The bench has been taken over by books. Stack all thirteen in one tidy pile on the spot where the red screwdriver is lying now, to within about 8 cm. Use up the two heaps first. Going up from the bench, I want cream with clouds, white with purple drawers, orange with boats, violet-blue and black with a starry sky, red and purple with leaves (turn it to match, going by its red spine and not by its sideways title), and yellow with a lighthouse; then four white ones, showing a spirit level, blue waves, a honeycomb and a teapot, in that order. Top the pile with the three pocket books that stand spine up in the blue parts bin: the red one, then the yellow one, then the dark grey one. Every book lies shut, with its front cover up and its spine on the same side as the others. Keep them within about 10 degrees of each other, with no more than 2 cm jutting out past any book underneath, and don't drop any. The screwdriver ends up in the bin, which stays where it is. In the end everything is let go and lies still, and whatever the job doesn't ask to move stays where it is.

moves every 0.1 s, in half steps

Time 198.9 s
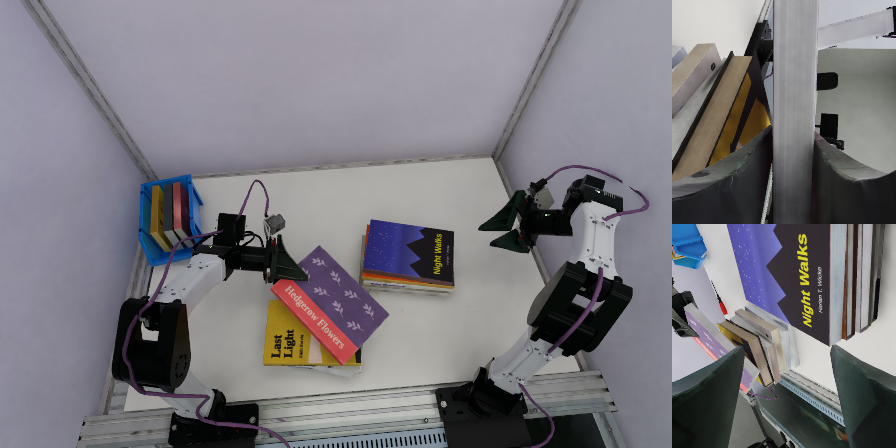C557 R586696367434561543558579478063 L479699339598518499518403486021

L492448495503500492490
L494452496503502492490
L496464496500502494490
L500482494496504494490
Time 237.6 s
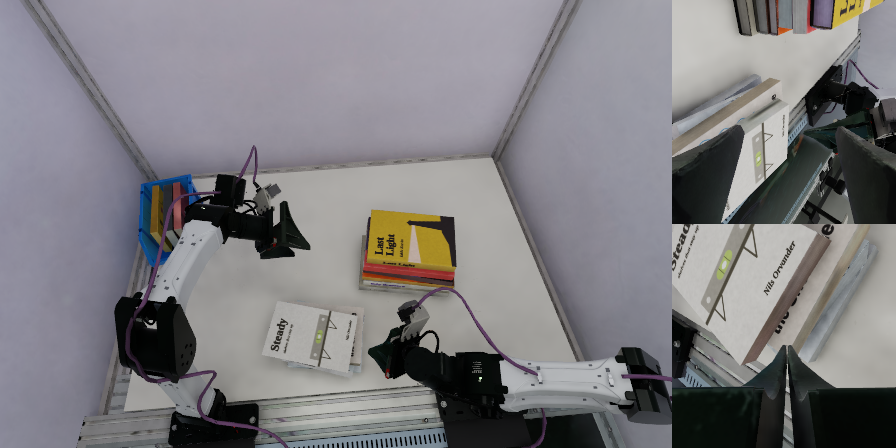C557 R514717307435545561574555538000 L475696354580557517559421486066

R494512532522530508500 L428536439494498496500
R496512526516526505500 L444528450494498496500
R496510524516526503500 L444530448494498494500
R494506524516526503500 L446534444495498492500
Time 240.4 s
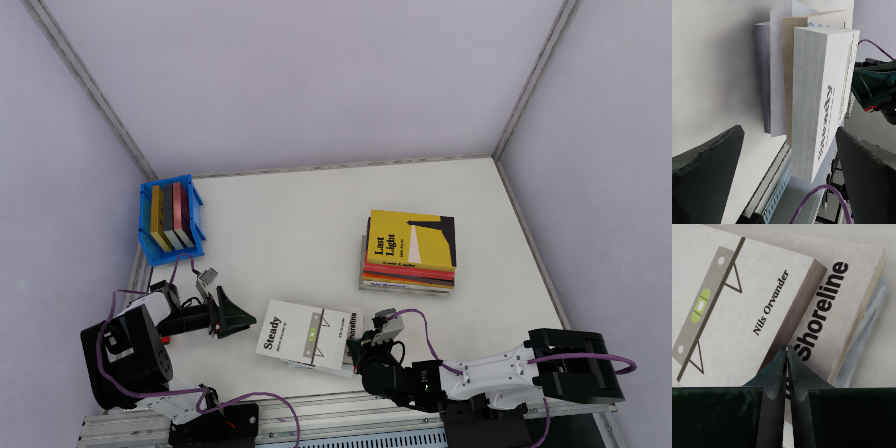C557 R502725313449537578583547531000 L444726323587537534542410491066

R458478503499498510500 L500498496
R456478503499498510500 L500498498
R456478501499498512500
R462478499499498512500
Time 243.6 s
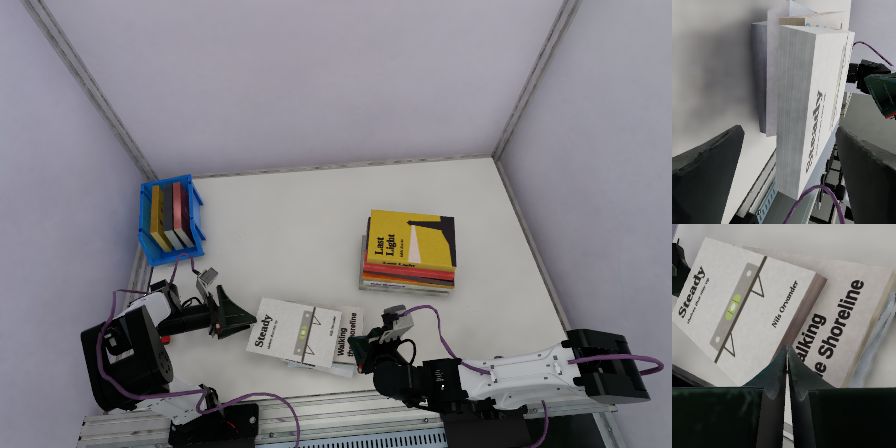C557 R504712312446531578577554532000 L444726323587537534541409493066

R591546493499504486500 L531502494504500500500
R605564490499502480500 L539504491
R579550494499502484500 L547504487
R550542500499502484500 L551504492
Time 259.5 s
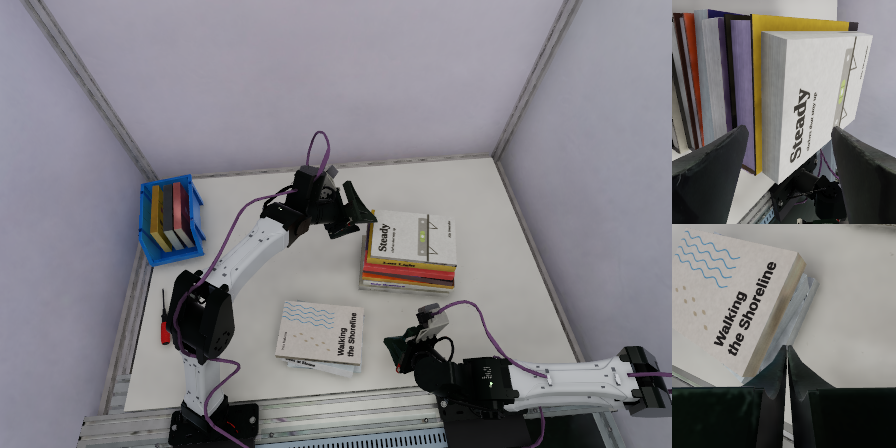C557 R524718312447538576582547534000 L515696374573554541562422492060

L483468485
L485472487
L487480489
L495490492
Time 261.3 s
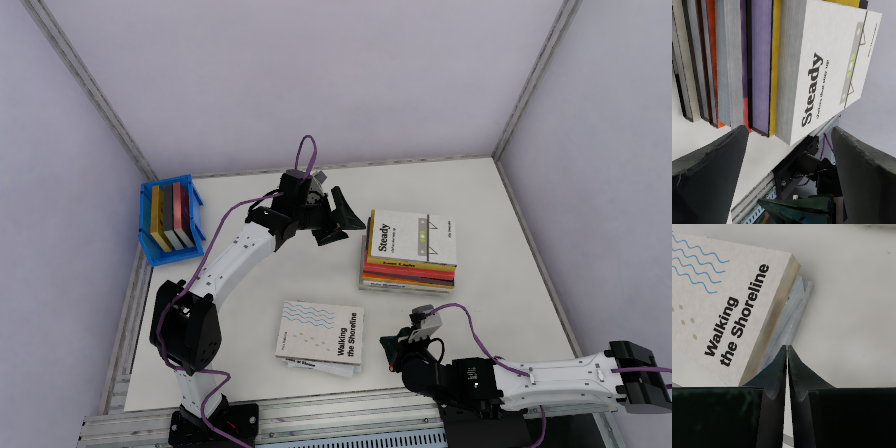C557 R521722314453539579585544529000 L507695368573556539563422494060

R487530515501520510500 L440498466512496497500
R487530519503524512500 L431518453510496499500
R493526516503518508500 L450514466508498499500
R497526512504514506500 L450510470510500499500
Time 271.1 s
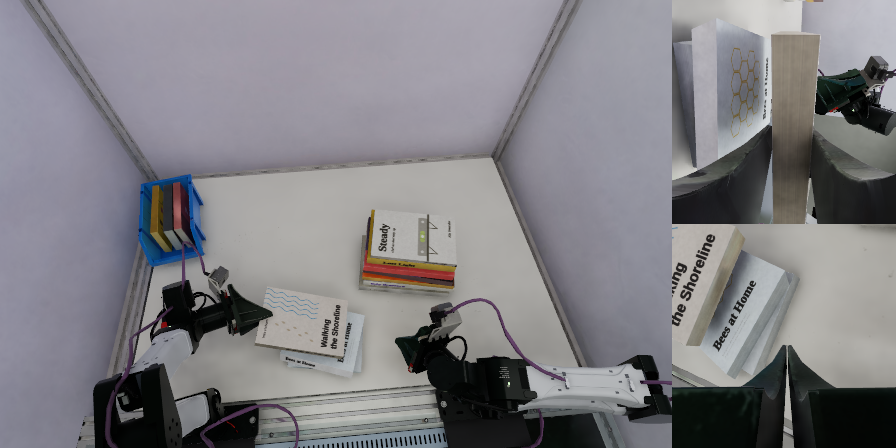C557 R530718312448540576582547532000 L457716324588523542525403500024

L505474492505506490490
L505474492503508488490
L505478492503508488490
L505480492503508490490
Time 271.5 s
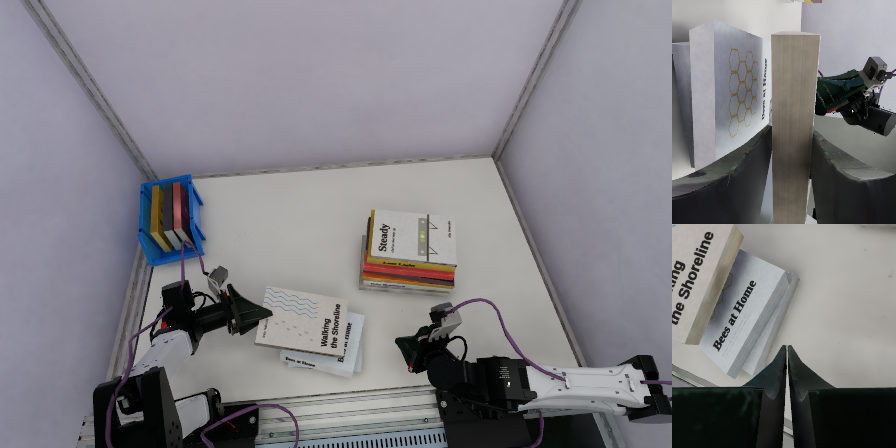C557 R530718312448540576582547532000 L457716324588522542525403500024

L505480492503508490490
L503482492505506492490
L502486494505506492490
L500490498504504496490
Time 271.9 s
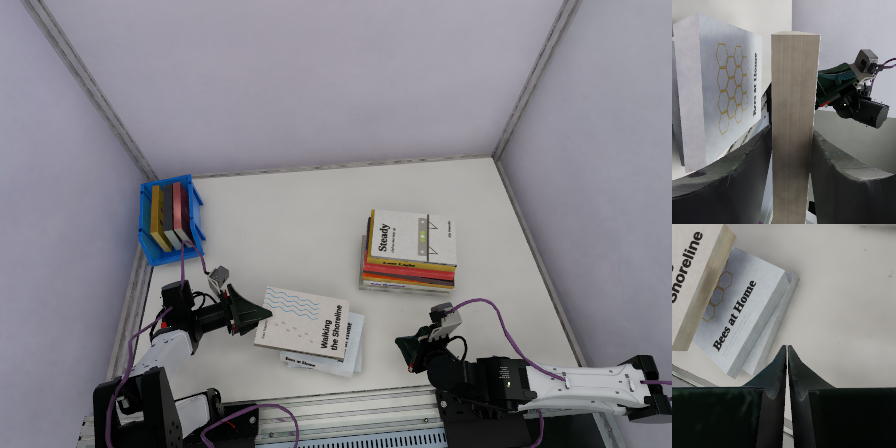C557 R530718312448540576582547532000 L457714323590519540521402499024

L500494500
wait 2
L500506500
L500506500
L500506500
L500506500
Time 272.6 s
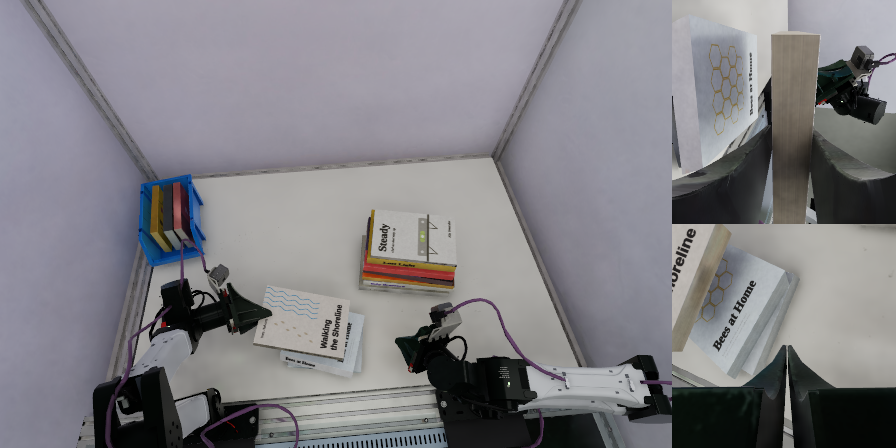C557 R530718312448540576582547532000 L457713323590517539520402497024

L500504500
L500504500
L500504500
R513492517498498496500 L509478511
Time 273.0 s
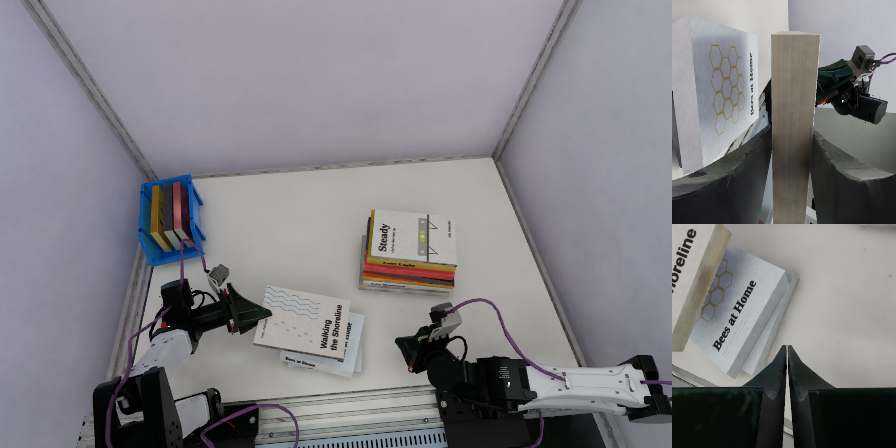C557 R530718312448540576582547531000 L457713323590517539520402497024

R528484532497494492500 L521452520500502500490
R528482530497492492500 L520448524
R526482522495482488500 L529438536504504502490
R523490510493470485500 L535438547502502502490
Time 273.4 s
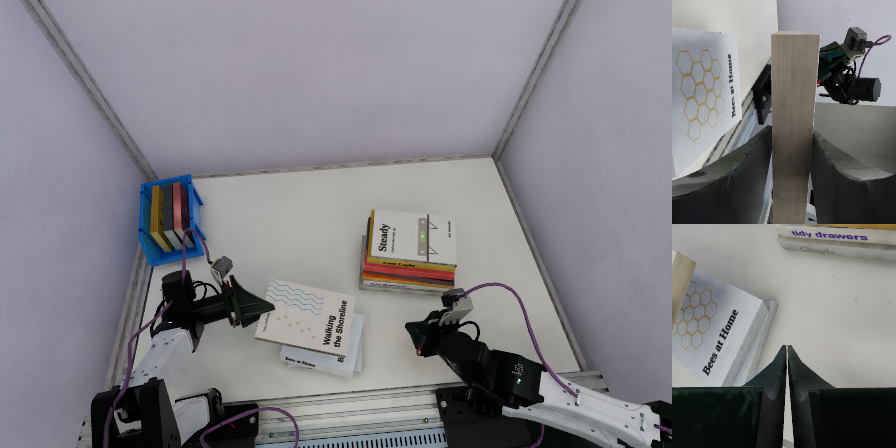C557 R538714321454541579585547525000 L461705325592515535518402494024

R533490518491470483500 L544434555502502504490
R518492505495470490500 L533454547
R509490491496464494500 L536458553500494504490
R509492487496464496500 L542460557498492502490
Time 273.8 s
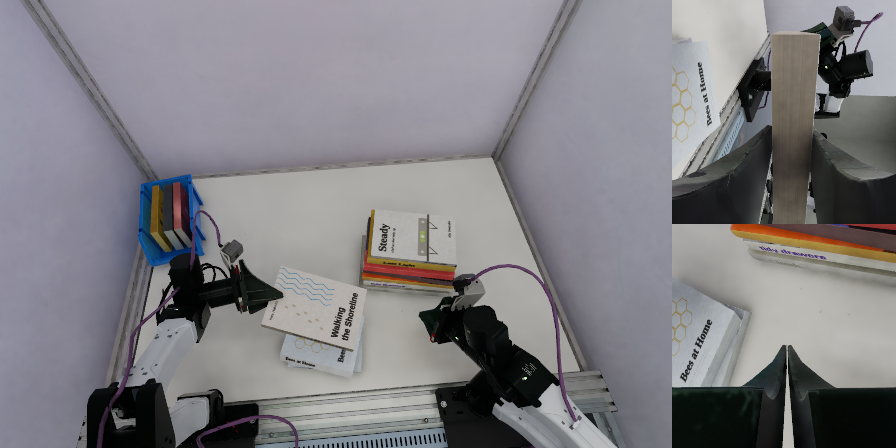C557 R546713326456546577587543523000 L467697329595514529517402493024

R534486502498474498500 L555450566498494502490
R518482497502476500500 L542458559502492502490
R508488495504470506500 L544456563504488502490
R508496495505468510500 L549460566504486500490
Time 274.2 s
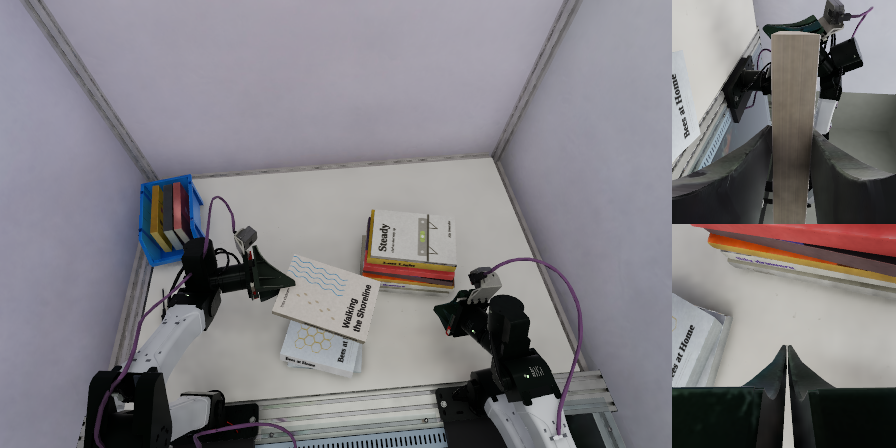C557 R555712329458546578588543522000 L474691333596514524515401495024

R531498508505478514500 L565454573502488500490
R516498503505478512500 L549460564506486500490
R479498490505468508500 L551460570506482498490
R459494485508464507500 L557460572506480496490
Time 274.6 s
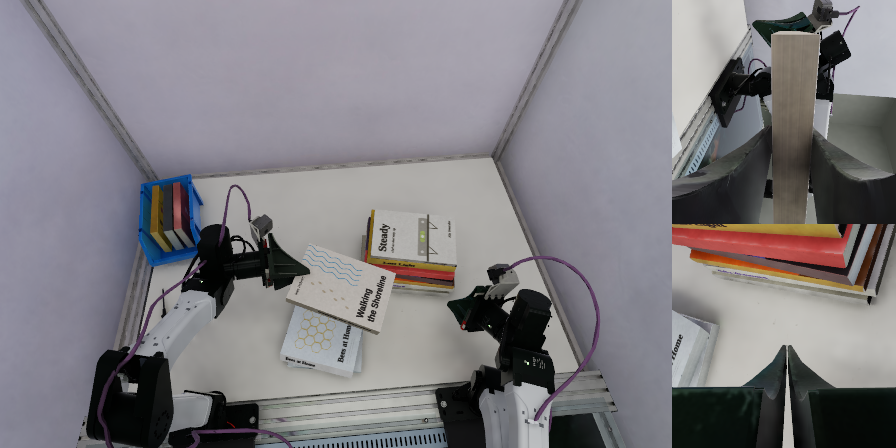C557 R562712332458545579586546520000 L482687338597514521515401497024

R467494488506474504500 L572456581506480496490
R475496490504480504500 L582458586506480494490
R478498492502484504500 L582456588508476495490
R482498493502488504500 L580458592511474493490
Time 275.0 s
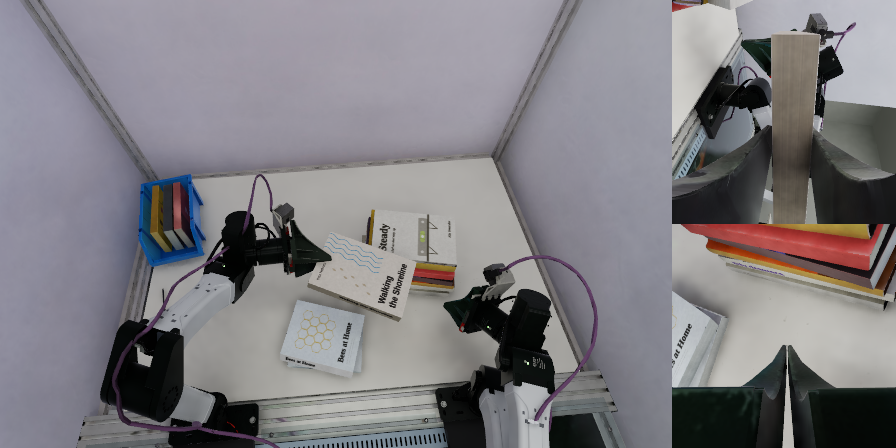C557 R559711331452542577584546528000 L494685345597514518514401502024

R488500495500492504500 L579462594511470493490
R494502498 L579462596513470493490
L579462598515468491490
R500504502 L579464602517468491490
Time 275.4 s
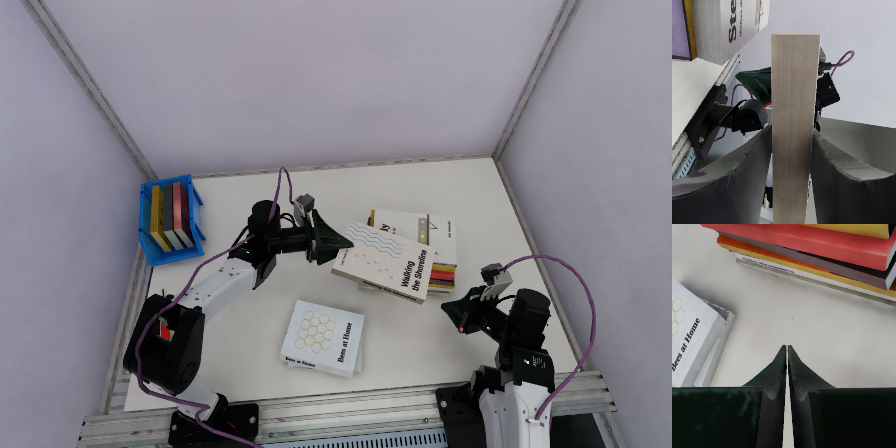C557 R558711330448541575583547531000 L506686353597516520515401506024

R502504502 L577466602519466489490
R502504502 L571466597521466489490
R504504502 L552460582523468490490
R504502502 L541458575523470490490
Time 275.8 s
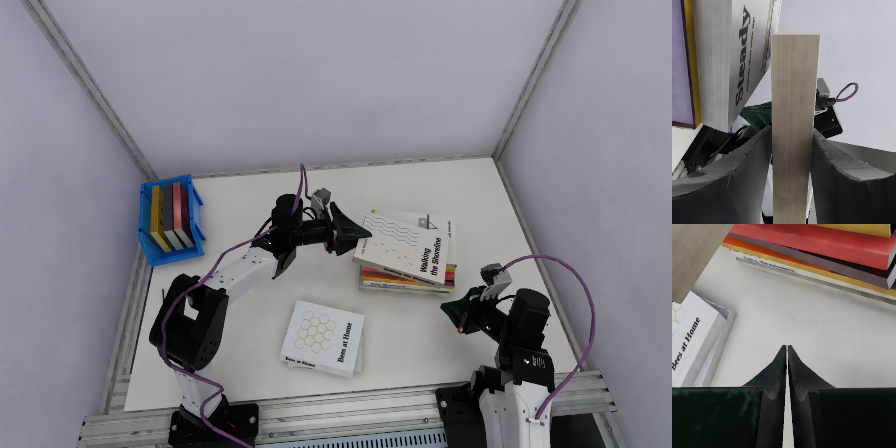C557 R558711330448542575582548531000 L516691361595518525516402509024

L533454569525472488490
L533452569527474488490
L532456562525474488490
L530454556525476488490
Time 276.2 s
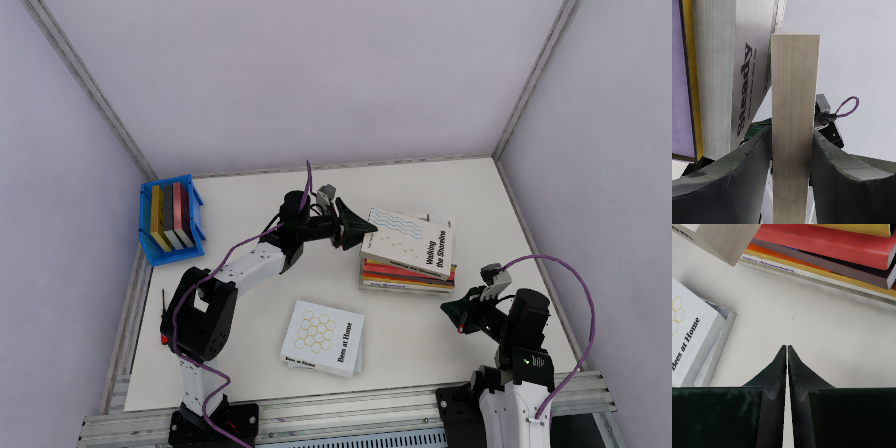C557 R558711330448542575582548531000 L520692366595517527516402508024

L524456552525476488490
L522458552523476488490
L520460554523474490490
L520462554523474490490
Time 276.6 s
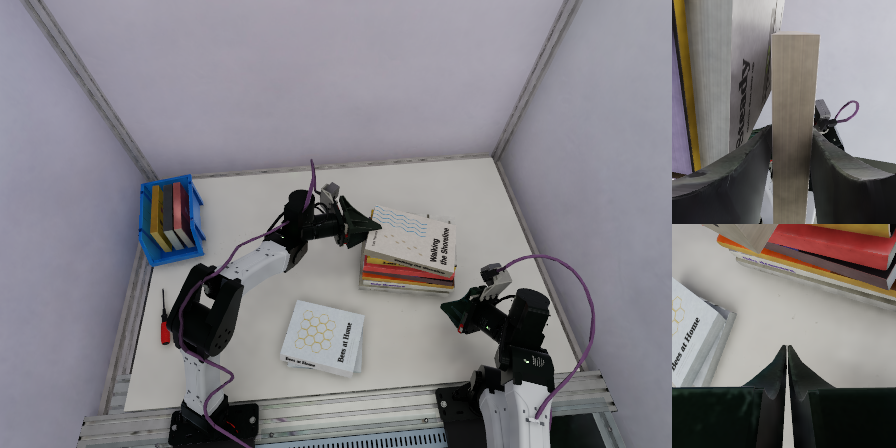C557 R558711330448542575582548531000 L522692367595516527515401507024

L520462552523474490490
L516462549521474489490
L513462547521474491490
L509460545519476491490
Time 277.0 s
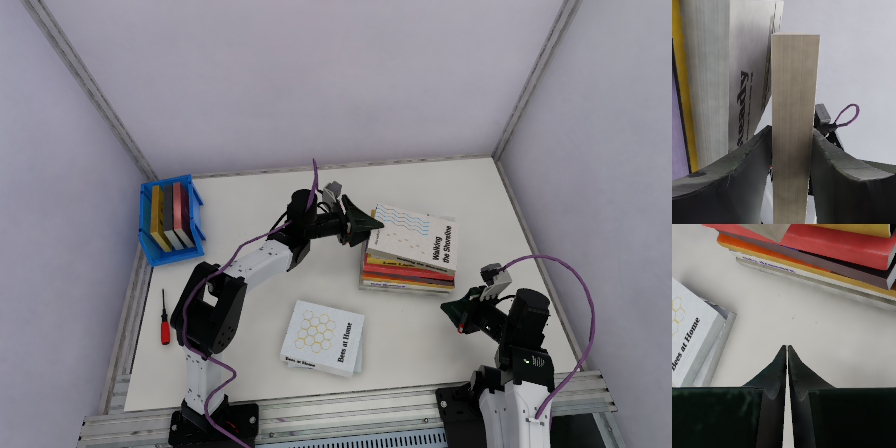C557 R558711330448542575582548531000 L523692368595515528514401506024

L507460543519476491490
L507460543519476491490
L507460541519476491490
L505462540519476491490
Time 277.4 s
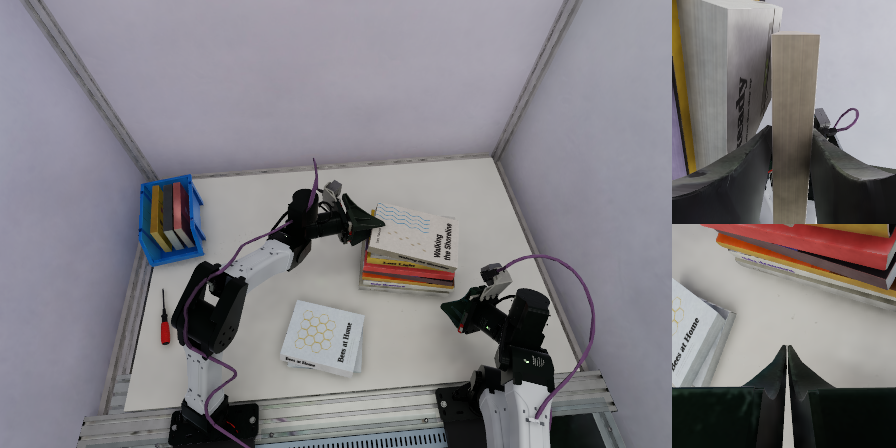C557 R558711330448542575583548531000 L524692370594515530514401505024

L504462534519480491490
L500464530517484491490
L498466522515488493490
L499472514513492493490
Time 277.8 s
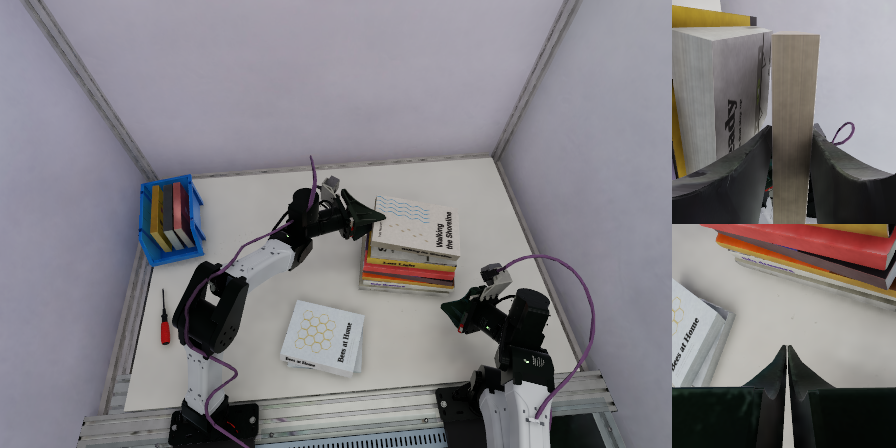C557 R558712330448542575583547530000 L524690373592512538512401501024

L500480506508496495490
L500488500
L500496496
L500500496
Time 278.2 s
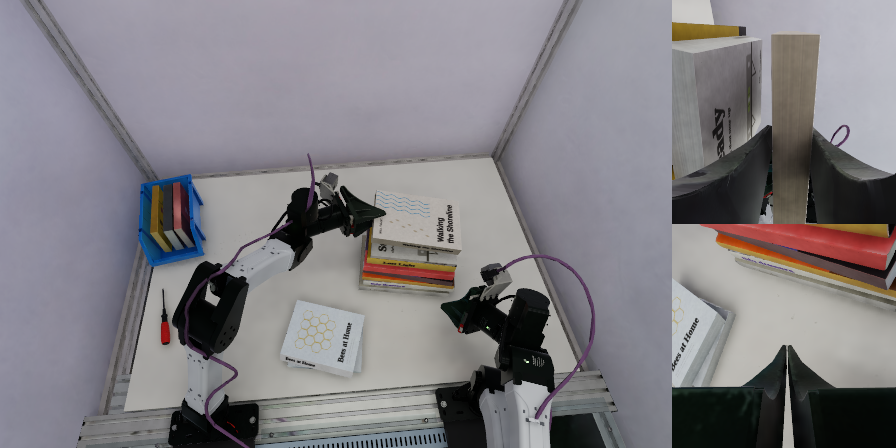C557 R558712330448542575583547530000 L524688374591509540510401498024

L500502496
L500502496
L500504496
L500502496
L498502496
L498502496
L498502496
L498502496
L498516494
L497528490
L497536490
L497544492
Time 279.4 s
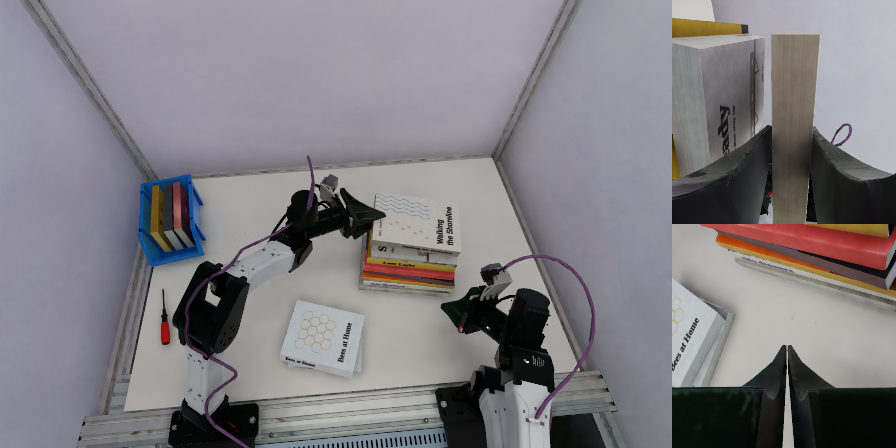C557 R558712330448542575583547530000 L524689374592508539510401498024

L498544494
L500544496
L502544498
L500542498
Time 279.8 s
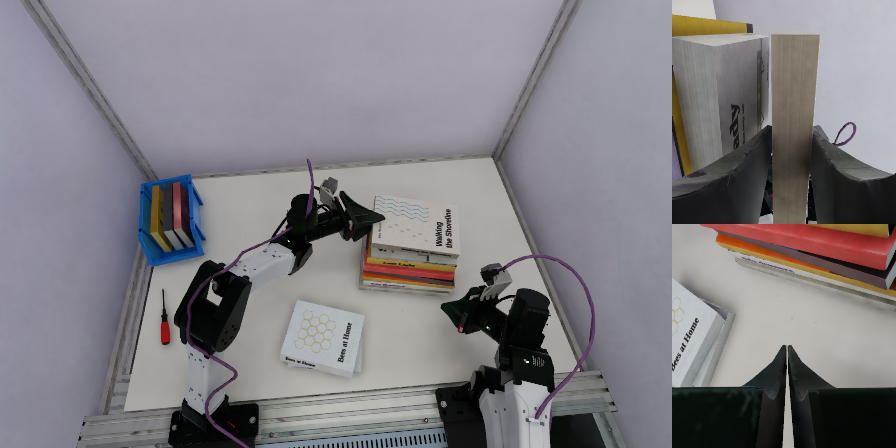C557 R558712330448542575583547530000 L524691373592507539509400497024

L500536498496502504523
L500530496496502504523
L500528496496502504521
L500536498494502506500
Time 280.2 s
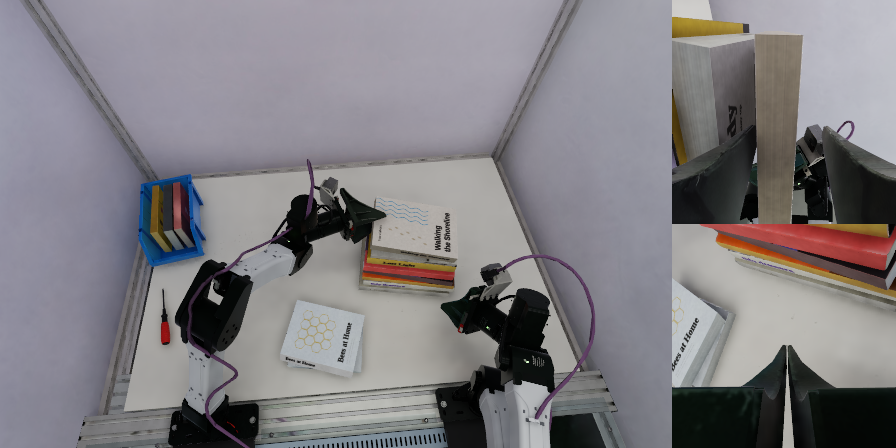C557 R558712330448542575583547530000 L524691373592505539508400496046

L500538498494500506500
L500538498493500508500
L498536498493500508500
L500528500497498518516
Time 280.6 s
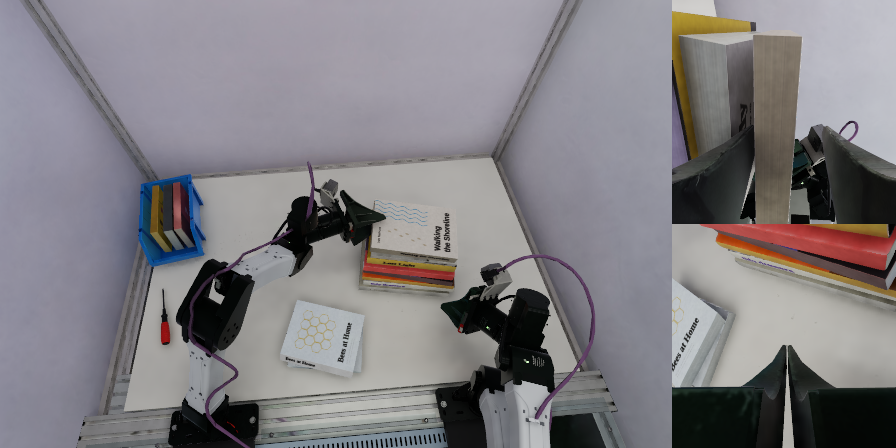C557 R558712330448542575583547530000 L524693373592507539509400497048

L502518500500496530516
L504510500503496540511
L504516500502494550500
L502516500502494556500
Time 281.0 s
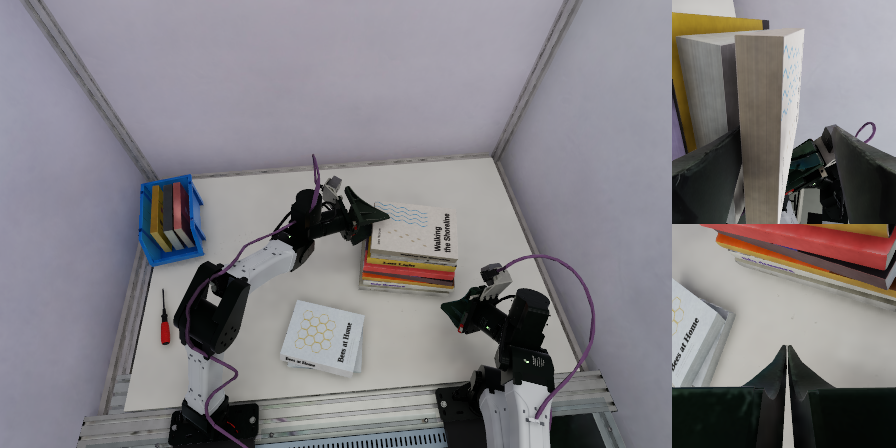C557 R558712330448542575583547530000 L525693373591517538521402494060

L500512500504492558500
L496510498504492558500
L490510495504494558500
L486508493502496560500
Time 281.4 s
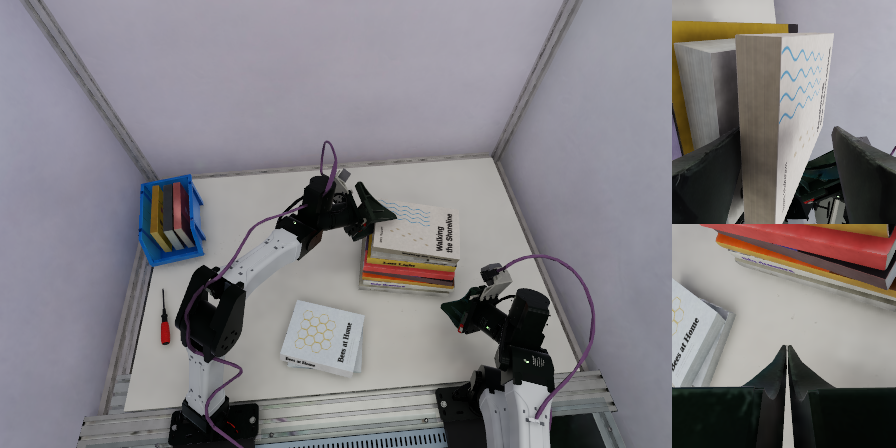C557 R558712330448542575583547530000 L528693373584536540542410491060

L484506495502496560500
L470508498501496546500
L456520503498496534500
L442532504494496524500
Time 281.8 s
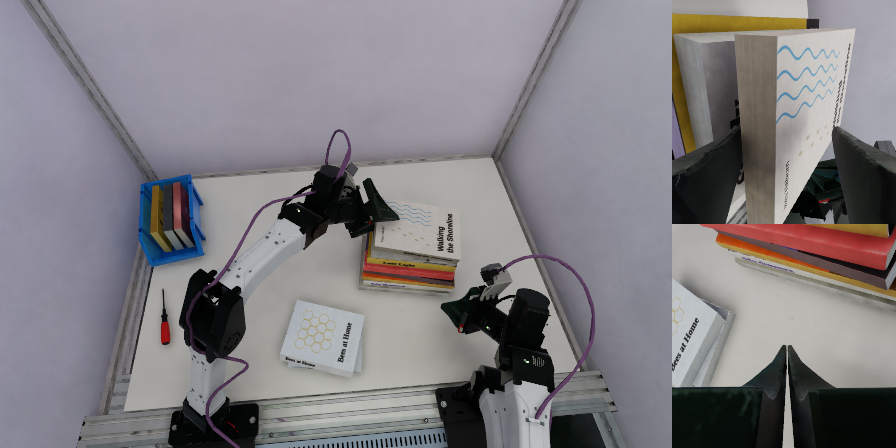C557 R558712330448542575583547530000 L527692372577549540557419490060

L439520508497496516500
L437506511499496510500
L435500507499496508500
L435484505499496508500
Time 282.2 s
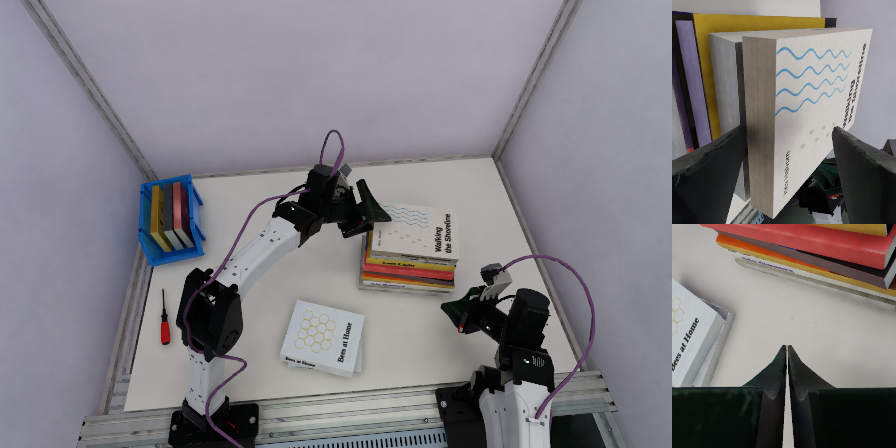C557 R558712330448542575583547530000 L523694374576551539559420490061

L436470503499496508500
L440454500499498508500
L447438490500500506500
L461438487
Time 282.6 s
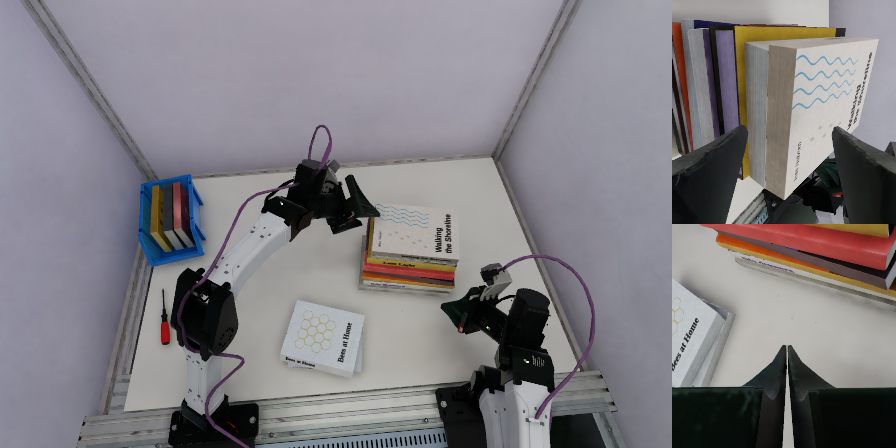C557 R558712330448542575583547530000 L516692376574553541561421492061

L469446484
L475462482
L479474484
L479476486
